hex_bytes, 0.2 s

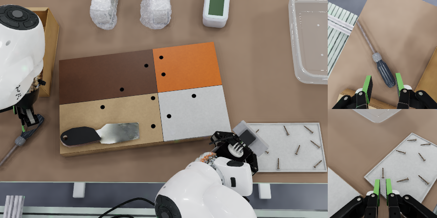R 185 814 204, 57 62 54, 69 0 -72, 14. L -374 773 256, -34 92 -21, -51 1 86, 48. Camera 856, -3 94 34, 100 3 0

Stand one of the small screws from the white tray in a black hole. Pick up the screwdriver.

800800800800800800D597E880988B9268DA5A5750
